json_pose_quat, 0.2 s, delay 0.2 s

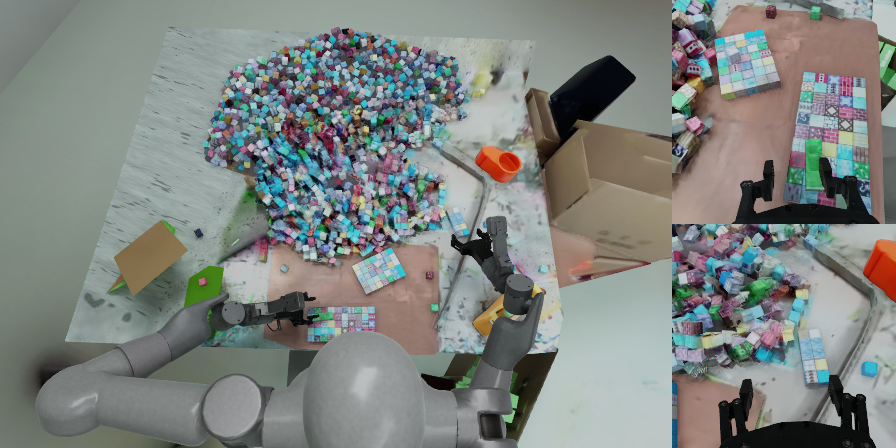R 457 -324 160, 77 21 -60, 26 -97 -1, 70. L 249 120 96, 20 -77 -60, -97 -25 0, 43. Camera 77 45 1252, 35 1 -94, 3 -100 0
{"right": {"position": [0.457, -0.324, 0.160], "rotation": [0.061, -0.888, -0.114, -0.442], "gripper": 0.070}, "left": {"position": [0.249, 0.120, 0.096], "rotation": [0.273, 0.707, -0.550, 0.352], "gripper": 0.043}}

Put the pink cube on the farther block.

{"left": {"position": [0.331, 0.205, 0.093], "rotation": [0.201, 0.818, -0.302, 0.446], "gripper": 0.044}}
